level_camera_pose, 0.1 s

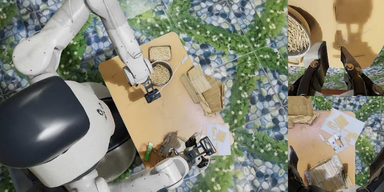R 257 1263 -29, 70 60 40, 50 0 -87, 126. L -26 1350 265, 0 100 0, -86 0 -50, 21. Camera 1431, 0 99 15, 100 0 0
R564816243570560540550500413126 L494837316500600500414500450021

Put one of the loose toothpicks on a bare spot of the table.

L493839316500600500414500450020
